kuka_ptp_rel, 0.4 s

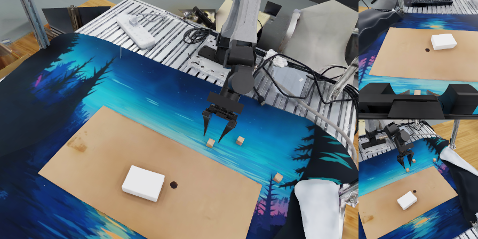R joints 23 102 57 -1 13 12, 407 138 57, 71 6 -70, 8 -100 0, 45. Camera 855 199 680, -57 -23 -79, -49 86 10

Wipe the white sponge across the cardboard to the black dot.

PTP_REL {A1 -11.78, A2 10.38, A3 12.15, A4 3.59, A5 -8.07, A6 -8.18}
GRIP(45.5)
